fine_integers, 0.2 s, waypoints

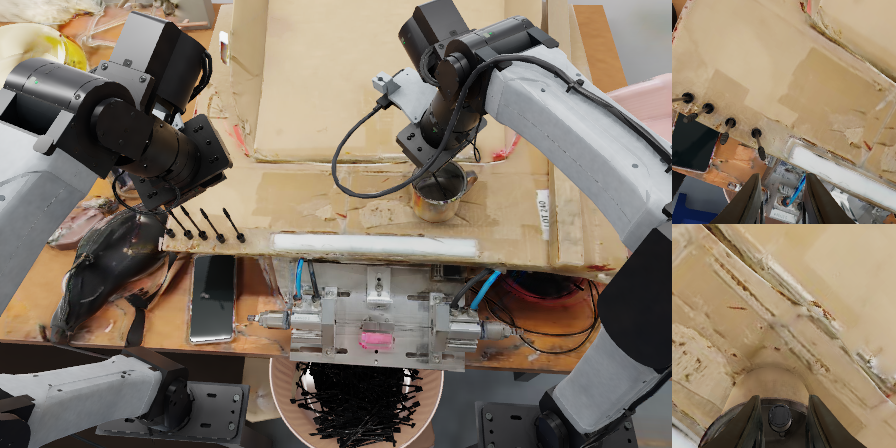R 339 -78 235, 28 12 -95, 71 -70 12, 24. L 239 200 304, 40 -4 -92, 46 -85 24, 22. Camera -81 -4 778, 48 7 -87, 7 -100 -4
33882,-7764,23511,28555,12192,4774,2354,23891,20002,30414,28346,7838,5739,2176

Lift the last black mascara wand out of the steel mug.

33747,-7843,23463,28552,12192,4750,2218,23872,19953,30368,28392,7818,5641,2260
